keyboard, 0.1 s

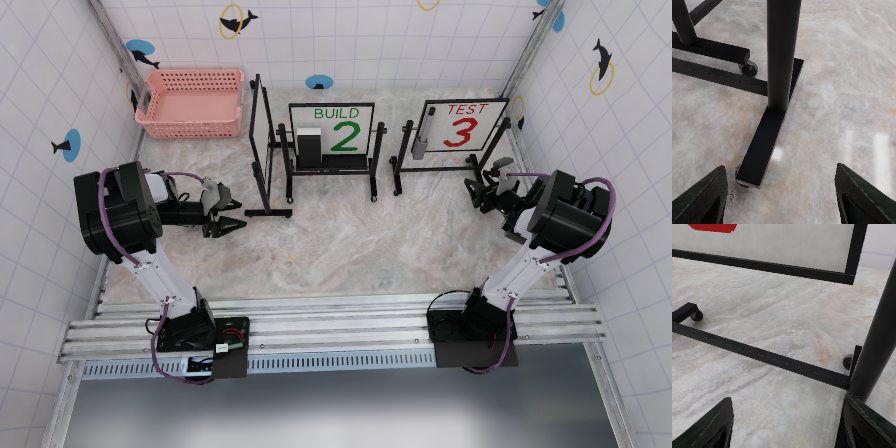R 383 803 579, -44 28 85, 89 2 46, 59. L -231 824 478, 85 46 25, 31 -6 -95, 56. Camera 881, 1 88 48, 100 -2 0

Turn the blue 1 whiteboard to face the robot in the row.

R> x1 L> w1 l1 x1
